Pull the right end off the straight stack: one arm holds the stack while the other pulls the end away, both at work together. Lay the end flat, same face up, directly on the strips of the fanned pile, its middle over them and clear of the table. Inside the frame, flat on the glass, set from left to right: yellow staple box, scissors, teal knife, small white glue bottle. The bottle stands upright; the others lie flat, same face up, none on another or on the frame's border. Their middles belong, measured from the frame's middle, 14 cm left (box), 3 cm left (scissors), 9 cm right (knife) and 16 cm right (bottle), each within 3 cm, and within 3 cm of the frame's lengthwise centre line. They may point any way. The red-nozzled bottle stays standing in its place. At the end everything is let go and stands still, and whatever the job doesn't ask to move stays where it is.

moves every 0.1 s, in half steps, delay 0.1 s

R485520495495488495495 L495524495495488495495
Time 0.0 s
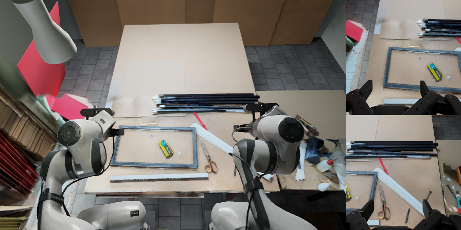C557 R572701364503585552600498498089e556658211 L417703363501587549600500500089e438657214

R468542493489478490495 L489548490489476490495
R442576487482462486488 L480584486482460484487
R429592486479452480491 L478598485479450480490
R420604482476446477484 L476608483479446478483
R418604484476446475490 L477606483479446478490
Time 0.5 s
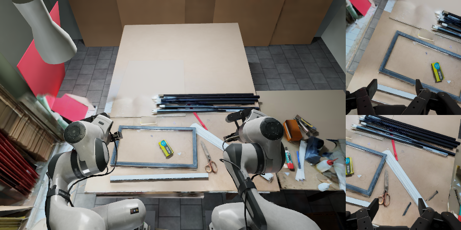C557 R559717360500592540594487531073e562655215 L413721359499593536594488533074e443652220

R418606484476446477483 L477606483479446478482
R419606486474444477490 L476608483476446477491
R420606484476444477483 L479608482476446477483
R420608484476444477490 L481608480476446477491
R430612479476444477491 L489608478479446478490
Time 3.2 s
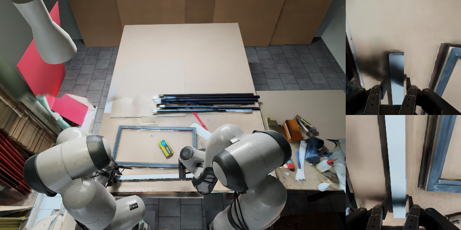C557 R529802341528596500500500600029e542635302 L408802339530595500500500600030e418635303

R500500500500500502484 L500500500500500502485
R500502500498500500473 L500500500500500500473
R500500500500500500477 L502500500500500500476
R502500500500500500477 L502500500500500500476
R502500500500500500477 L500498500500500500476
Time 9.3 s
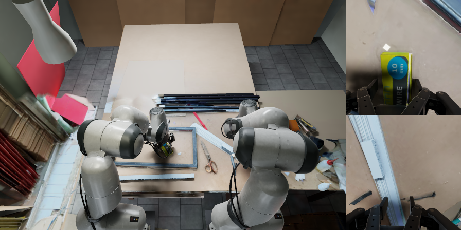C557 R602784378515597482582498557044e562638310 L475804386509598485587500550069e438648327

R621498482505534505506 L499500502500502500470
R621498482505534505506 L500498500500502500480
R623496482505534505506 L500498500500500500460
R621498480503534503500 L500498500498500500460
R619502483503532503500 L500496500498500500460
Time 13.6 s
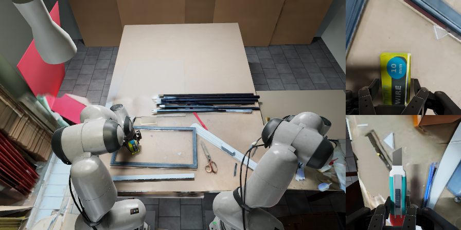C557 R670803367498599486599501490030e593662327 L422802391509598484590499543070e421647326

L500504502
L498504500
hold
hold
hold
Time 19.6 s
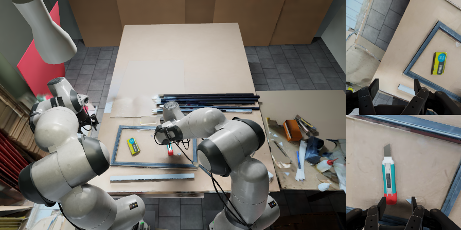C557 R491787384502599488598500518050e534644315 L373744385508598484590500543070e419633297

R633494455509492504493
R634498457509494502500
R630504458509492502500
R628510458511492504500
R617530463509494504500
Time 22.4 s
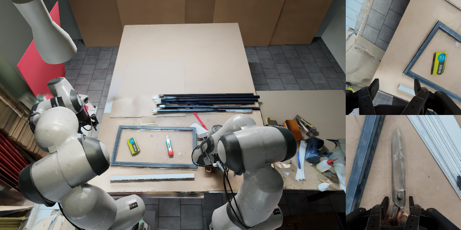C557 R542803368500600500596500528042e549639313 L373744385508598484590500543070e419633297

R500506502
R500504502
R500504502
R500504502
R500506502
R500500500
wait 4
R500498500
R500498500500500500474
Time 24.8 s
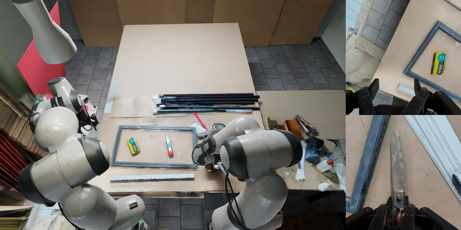C557 R542797368499600500596500528025e550636307 L373744385508598484590500543070e419633297

R502490500
R500504500
R501500504
R501498504
R501498504
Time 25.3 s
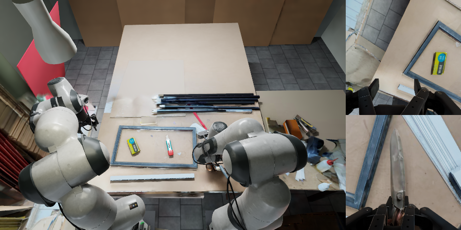C557 R542795368500600500596500528025e550634303 L373744385508598484590500543070e419633297

hold
hold
hold
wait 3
R492478502500498500490
R484456504500496500490
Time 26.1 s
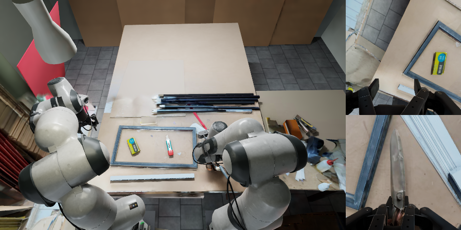C557 R542794368500600501596500528025e550634303 L373744385508598484590500543070e419633297

R441448512498490500490
R404462520498484500490
R371486530498482500490
R372496532500482500490
R374500533500482498490
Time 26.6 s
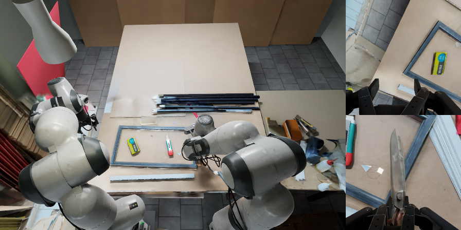C557 R521785373499600501592500540025e547633298 L373744385508598484590500543070e419633297

R372502532498482499490
R372502532498482499490
R375504535498482500490
R374504533500480500490
R370504532498480500490
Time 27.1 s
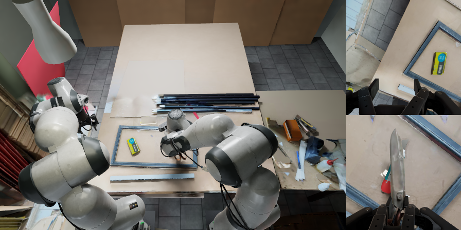C557 R487785381500600501583500556025e536640309 L373744385508598484590500543070e419633297

R372512532498482499490
R372518534498482499490
R392540529500488500490
R411556525500492500490
R458564514
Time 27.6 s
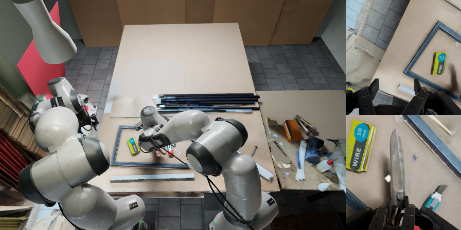C557 R455792388500600500573500568025e523652321 L373744385508598484590500543070e419633297

R482560510
R500540502
R498528500
R496514501
R498512500
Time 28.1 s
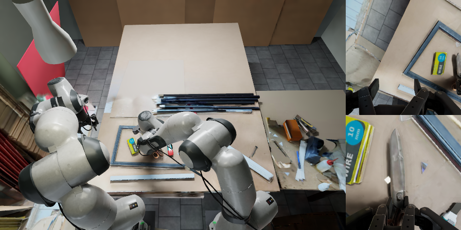C557 R453801389500600500573500569025e518660326 L373744385508598484590500543070e419633297

R498508500498502500520
R498504500498500500520
R498502500500500500520
R500504498498500500512
R499504496
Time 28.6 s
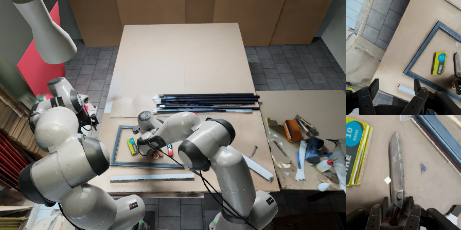C557 R453802390500600500573500568045e518660327 L373744385508598484590500543070e419633297

R500504498
hold
hold
hold
hold
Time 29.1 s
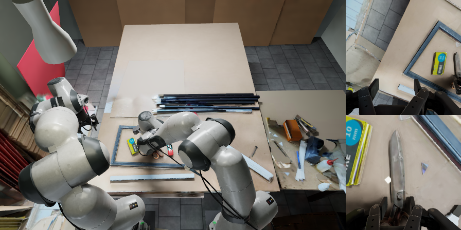C557 R453803390500600500573500568045e519659326 L373744385508598484590500543070e419633297

hold
R502472500
R501444498
R542414486500506500500
R580412473500512500500
R621438466502516500500
R631462461502516501500
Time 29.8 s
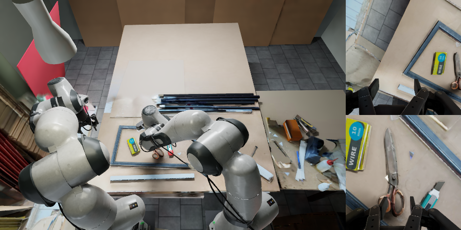C557 R466785387500600500578500563045e528647317 L373744385508598484590500543070e419633297

R636486458500516502500
R638492460500518502500
R639490462500518500500
R637492460502516500500
R637492460502516501507
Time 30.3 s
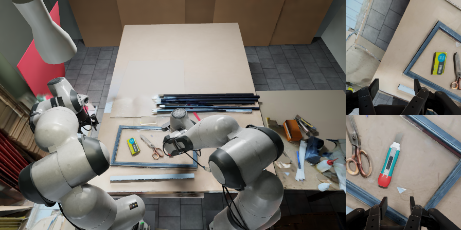C557 R502782377500600499587500549045e542635302 L373744385508598484590500543070e419633297

R637492460502516501507
R637492460502518501507
R637492462502518500500
R637492462500516500500
R637492462500516500500
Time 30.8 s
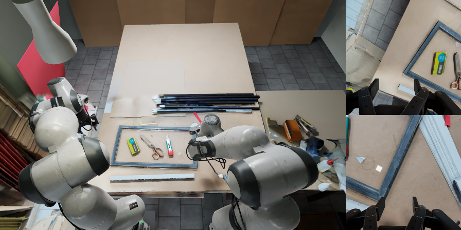C557 R535781368500600500593500536055e551630289 L373744385508598484590500543070e419633297

R637490462502516500500
R638492458502516500500
R638492460502516500507
R639494462500516500507
R637494462500518500507
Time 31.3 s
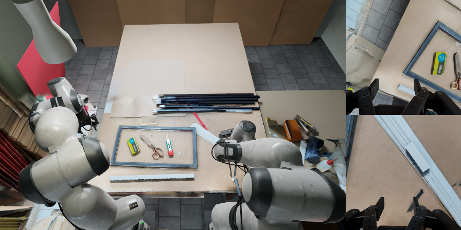C557 R571779358500600500598500520059e559629277 L373744385508598484590500543070e419633297

R637492462500518500500
R635492462500516500500
R635492462500516500500
R637494464500516498500
R637494462500516498500
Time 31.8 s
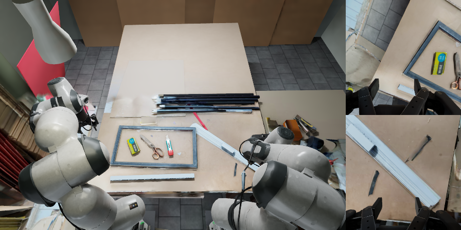C557 R607777348500600501600500503064e564629276 L373744385508598484590500543070e419633297

R635494462498516500500
R635494464499516502500
R636496466500516500500
R636496466500516500500
R635496462500518500500
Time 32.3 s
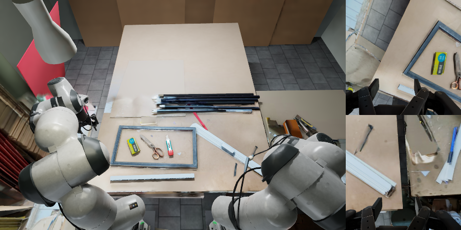C557 R646775337501600500599499486064e573632287 L373744385508598484590500543070e419633297

R638492466500518502500
R638494466500516502500
R636496466500516502500
R636500466498512500500
R636506468500508500500
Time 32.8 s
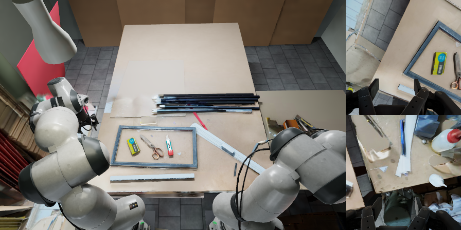C557 R682773327500600500596500472064e587641302 L373744385508598484590500543070e419633297

R623528471
R607548473
R559562488
R523560501
R499530506
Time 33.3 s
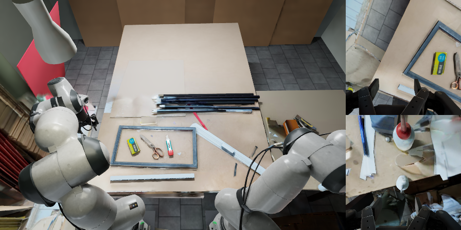C557 R703786322499600500595501470064e602654309 L373744385508598484590500543070e419633297

R502506500
R503492497
R501496498
hold
hold
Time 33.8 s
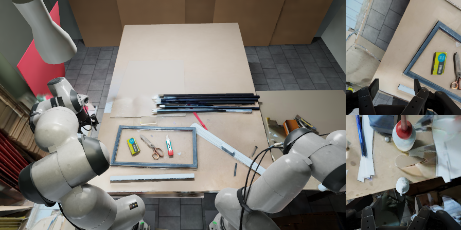C557 R703786323500600501595500470064e604657311 L373744385508598484590500543070e419633297

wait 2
R505528503
R512556507498502500500
R512580507
R510578506
R503552503
R504534501
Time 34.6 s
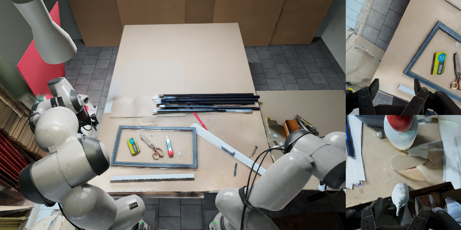C557 R704803323500600499595500469064e609665314 L373744385508598484590500543070e419633297

R503520503
R503516503
R503508503500498500475
R502504501500498500475
R502502500500500500465
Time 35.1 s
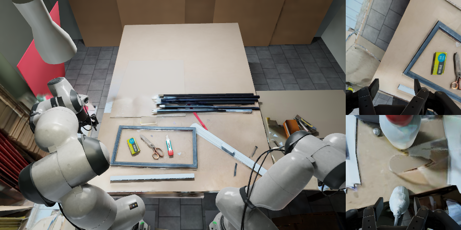C557 R704806324500600499595500470055e611667314 L373744385508598484590500543070e419633297

R500500500500500500475
R500500500500500500460
R500500502500500500463
R500498502500500500464
R500494502500500500464
